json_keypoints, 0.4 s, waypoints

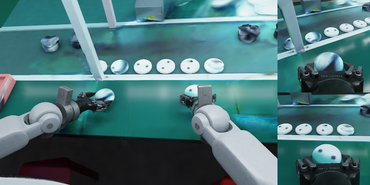R 581 -268 51, 78 6 -62, 7 -100 -1, 85. L 555 103 57, 71 -34 -61, -43 -90 0, 84. Camera 1 -200 855, 58 16 -80, 10 -99 -12
{"right": {"points": [487.0, -275.2, 125.3, 577.0, -215.3, 51.2, 584.8, -320.1, 50.5]}, "left": {"points": [469.5, 144.6, 130.6, 532.6, 56.6, 57.4, 577.6, 150.0, 57.3]}}

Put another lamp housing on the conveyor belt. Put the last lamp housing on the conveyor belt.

{"right": {"points": [572.6, -367.1, 130.7, 662.5, -315.7, 56.6, 669.9, -400.8, 55.8]}, "left": {"points": [514.0, 246.3, 135.6, 597.2, 183.7, 62.0, 616.0, 267.7, 62.2]}}
